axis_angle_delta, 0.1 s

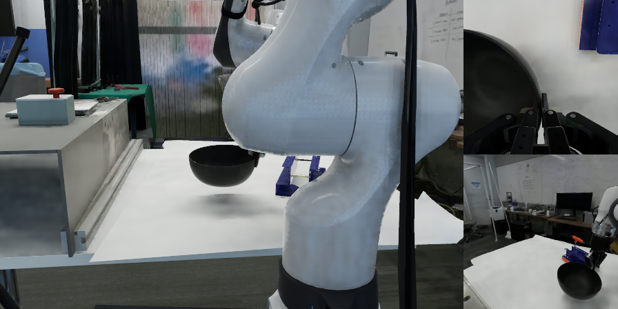R 489 83 105, 7 18 -98, -20 -96 -19, 5. Camera -444 99 358, 97 4 -25, 4 -100 0

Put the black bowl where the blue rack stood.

position: 3.8 2.5 -0.8; rotation: -0.36 0.87 -0.34 2.6; gripper: 0.0
